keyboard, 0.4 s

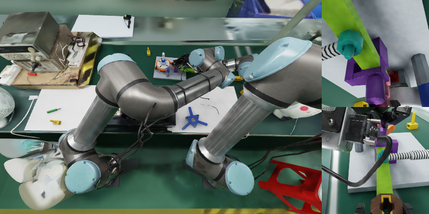R 278 699 556, -82 55 18, 22 -1 98, 45. L 92 657 600, -65 64 41, -54 -1 -84, 19. Camera 753, 0 93 38, 100 0 0

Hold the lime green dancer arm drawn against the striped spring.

R> w3 L> d2 r5 s3
